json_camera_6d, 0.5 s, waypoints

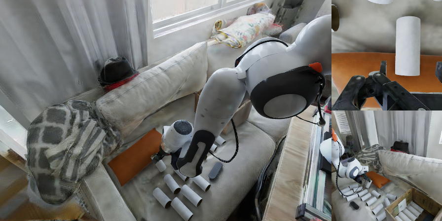R -30 253 881, -28 56 78, -65 49 -58, 73. Camera 1071, -6 -71 -70
{"arm": {"position": [-0.030, 0.253, 0.881], "rotation": [0.710, 0.668, -0.221, -0.647, 0.495, -0.581], "gripper": 0.073}}

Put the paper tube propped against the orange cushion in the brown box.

{"arm": {"position": [-0.054, 0.280, 0.922], "rotation": [0.702, 0.675, -0.226, -0.656, 0.492, -0.572], "gripper": 0.073}}
